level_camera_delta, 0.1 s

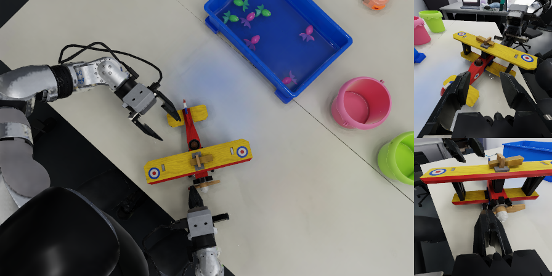R -27 853 -9, -22 34 91, 97 2 23, 0. L -82 809 126, 70 34 -63, -67 -1 -74, 49. Camera 905, 0 99 13, 100 0 0

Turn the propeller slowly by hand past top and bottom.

R500512499500499500500 L500500500500500500501
